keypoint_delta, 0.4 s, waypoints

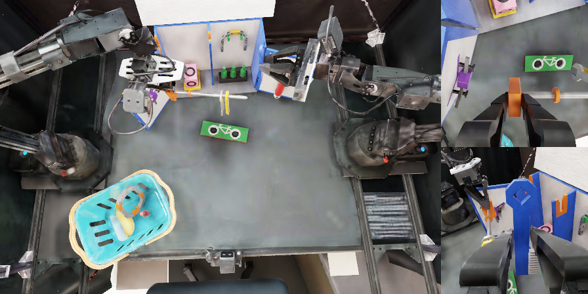R 99 490 323, -94 17 31, 34 18 92, 15. L -137 582 309, 17 99 -4, 97 -17 -17, 14. Camera 814, -1 97 25, 100 1 0

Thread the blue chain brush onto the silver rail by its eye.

R507542471501499500489491473 L499500499488502505515497500
